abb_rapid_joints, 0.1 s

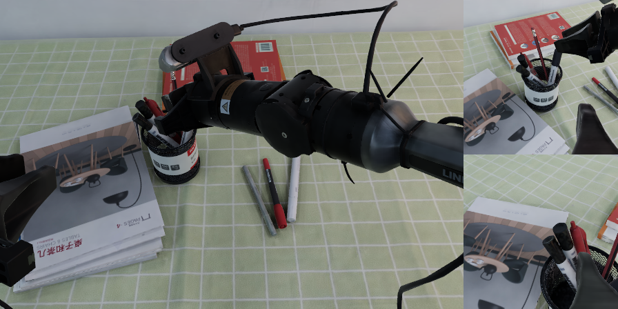R joints 45 110 -88 1 7 3, 411 121 193, 62 62 -49, 67 -74 -9, 29. L joints -24 34 -46 0 42 -2, 200 209 307, 83 -35 -42, -39 -92 0, 26. Camera 21 32 558, 62 3 -78, 2 -100 -3
T_ROB_R: MoveAbsJ [45.4,110.4,-87.6,0.6,6.6,2.7], vmax, fine, tool0;
T_ROB_R: g_MoveTo 28.8;
T_ROB_L: MoveAbsJ [-23.7,33.8,-46.4,-0.5,42.5,-1.9], vmax, fine, tool0;
T_ROB_L: g_MoveTo 26.2;

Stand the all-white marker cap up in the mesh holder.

T_ROB_R: MoveAbsJ [45.5,108.3,-84.9,1.3,7.9,2.4], vmax, fine, tool0;
T_ROB_L: g_MoveTo 27.1;
